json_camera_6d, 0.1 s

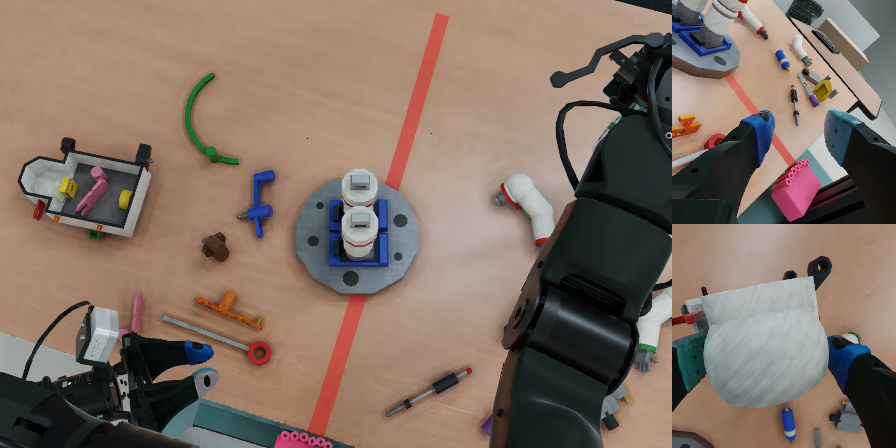R 350 -102 738, 43 3 90, 64 69 -33, 69. L -139 150 778, 95 -26 18, 29 50 -82, 30. Camera 912, 0 -31 -95
{"right": {"position": [0.350, -0.102, 0.738], "rotation": [0.636, -0.721, -0.277, 0.640, 0.692, -0.333], "gripper": 0.069}, "left": {"position": [-0.139, 0.150, 0.778], "rotation": [-0.124, -0.827, -0.548, 0.287, 0.499, -0.818], "gripper": 0.030}}

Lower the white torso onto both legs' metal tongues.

{"right": {"position": [0.326, -0.162, 0.693], "rotation": [0.415, -0.831, -0.371, 0.813, 0.522, -0.259], "gripper": 0.029}, "left": {"position": [-0.140, 0.150, 0.778], "rotation": [-0.124, -0.827, -0.549, 0.287, 0.500, -0.817], "gripper": 0.030}}
